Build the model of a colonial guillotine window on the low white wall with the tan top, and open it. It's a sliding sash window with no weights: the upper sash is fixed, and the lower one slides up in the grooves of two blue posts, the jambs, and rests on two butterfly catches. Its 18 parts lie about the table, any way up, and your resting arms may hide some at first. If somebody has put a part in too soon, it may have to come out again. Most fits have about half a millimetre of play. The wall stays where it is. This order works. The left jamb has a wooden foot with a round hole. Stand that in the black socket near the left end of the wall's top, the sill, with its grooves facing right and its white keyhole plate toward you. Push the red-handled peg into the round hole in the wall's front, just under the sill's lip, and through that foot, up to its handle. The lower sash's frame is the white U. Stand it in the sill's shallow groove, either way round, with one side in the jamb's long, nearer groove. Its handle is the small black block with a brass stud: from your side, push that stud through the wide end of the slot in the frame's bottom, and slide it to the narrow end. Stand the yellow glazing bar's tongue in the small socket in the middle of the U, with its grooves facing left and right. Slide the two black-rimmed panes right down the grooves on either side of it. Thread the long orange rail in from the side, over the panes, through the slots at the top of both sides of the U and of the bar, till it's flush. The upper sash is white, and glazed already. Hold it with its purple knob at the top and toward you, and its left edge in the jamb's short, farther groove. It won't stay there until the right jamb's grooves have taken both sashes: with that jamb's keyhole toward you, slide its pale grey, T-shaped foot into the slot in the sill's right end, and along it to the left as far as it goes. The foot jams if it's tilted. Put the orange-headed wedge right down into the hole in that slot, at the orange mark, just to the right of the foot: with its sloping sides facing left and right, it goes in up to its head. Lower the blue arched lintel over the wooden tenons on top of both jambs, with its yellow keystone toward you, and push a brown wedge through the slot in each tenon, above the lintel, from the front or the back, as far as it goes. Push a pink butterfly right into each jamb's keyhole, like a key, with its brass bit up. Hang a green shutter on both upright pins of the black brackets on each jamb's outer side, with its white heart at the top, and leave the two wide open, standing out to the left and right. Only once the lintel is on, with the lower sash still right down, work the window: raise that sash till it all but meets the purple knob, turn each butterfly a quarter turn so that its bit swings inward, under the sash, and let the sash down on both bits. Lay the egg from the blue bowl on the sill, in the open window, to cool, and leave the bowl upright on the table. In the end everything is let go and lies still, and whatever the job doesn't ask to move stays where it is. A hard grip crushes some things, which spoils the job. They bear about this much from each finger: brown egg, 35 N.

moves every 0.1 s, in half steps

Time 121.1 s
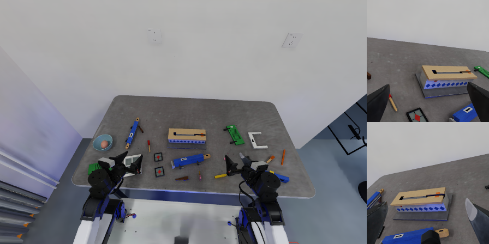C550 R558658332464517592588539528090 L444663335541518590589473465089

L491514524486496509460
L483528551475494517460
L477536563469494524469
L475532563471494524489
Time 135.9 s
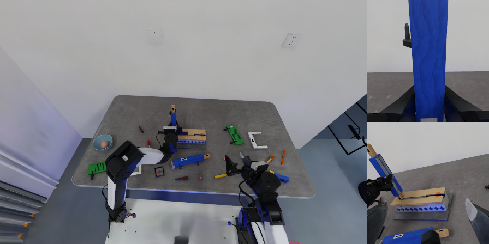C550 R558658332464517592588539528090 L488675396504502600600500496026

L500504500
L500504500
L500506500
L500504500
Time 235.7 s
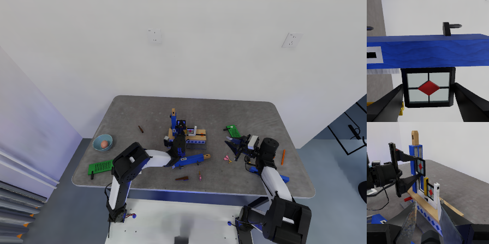C550 R555662356419513558558503581024 L499674391504500600501400500057

L500488504
L500490504
L500494502
hold
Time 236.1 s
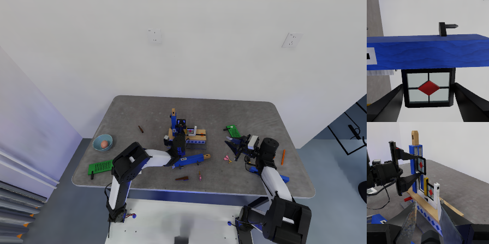C550 R555662356419513558558503581024 L499673391504499600501400499057

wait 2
L502500500
L502502500
L502508500
L502514498
L502514498
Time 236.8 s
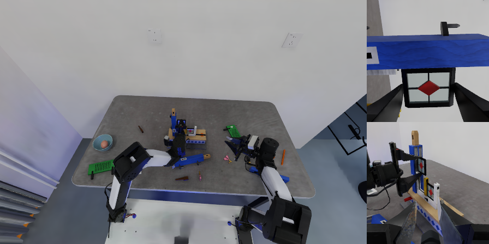C550 R555662356419513558558503581024 L499674391504498600501400498057

L502514498
L502518498
L500516498
L500510498
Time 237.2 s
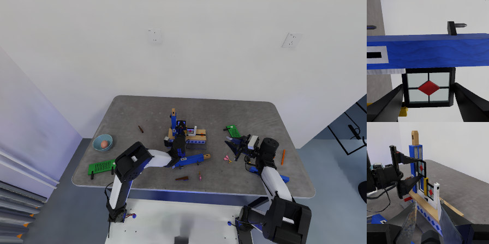C550 R555662356419513558558503581024 L499676391504498600501400498057

L500506500
L500506500
L500506500
hold
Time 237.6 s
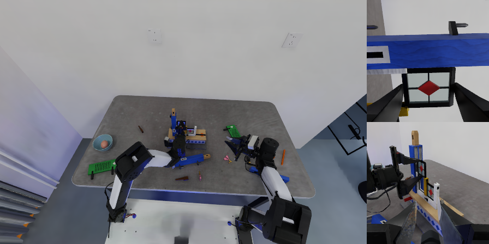C550 R555662356419513558558503581024 L499676391504498600501400498057

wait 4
L500506500
L500510500
L500514500
L500514500
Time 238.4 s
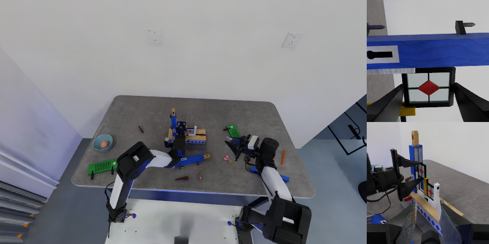C550 R555662356419513558558503581024 L499678391504499600501400499057

L500514500500500500514
L500514500
L500520500
L500524500500500500490
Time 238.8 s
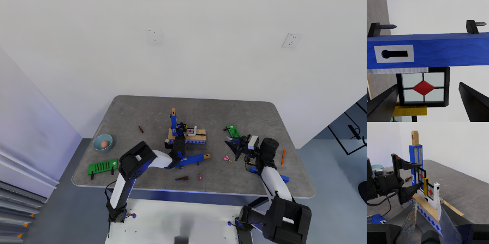C550 R555662356419513558558503581024 L499682391504499600502400499068

L500516500500500500489
L500510500502500498493
L500512500
L500516500
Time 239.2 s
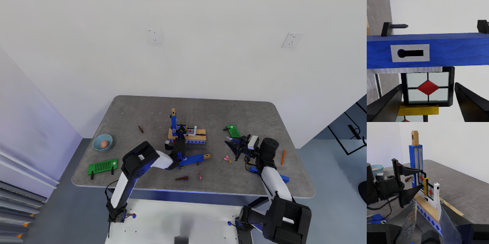C550 R555662356419513558558503581024 L499686391504499600501400499060

L500510500
L498508500
L500512500
L500514502
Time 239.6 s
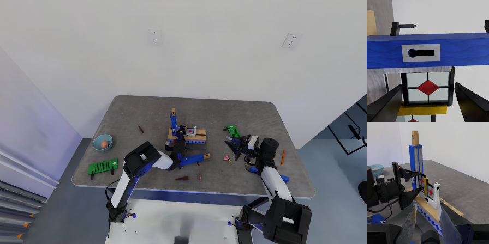C550 R555662356419513558558503581024 L499688391504499600501400499060

L500510502
hold
hold
hold
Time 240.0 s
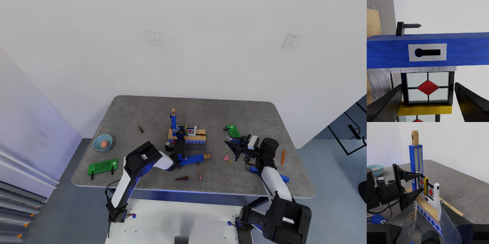C550 R555662356419513558558503581024 L499689391504499600501400499060

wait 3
L500500500500502500504
L500500500500502500505
hold
hold
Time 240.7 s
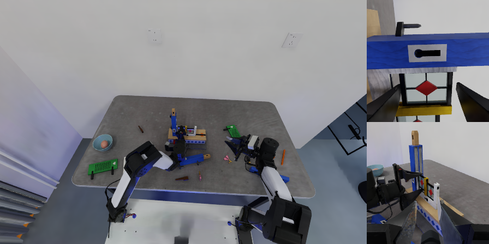C550 R555662356419513558558503581024 L499689391504499600501400499063

hold
hold
R523512517496512498500 L495496484500502504500
R548522534492524498500 L490492470502504506500
R546522532492524498500 L495488474504502506500
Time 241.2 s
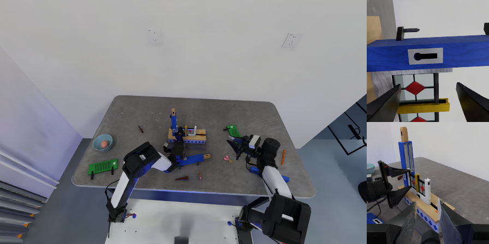C550 R560664359424515564565505576024 L498688388506498600503400498063

R550522529492524496500 L487480475509508514500
R556526531492526496500 L474472469511514521500
R554526529490526497500 L477468475511514519500
R555526525490526497500 L479466475513514521500
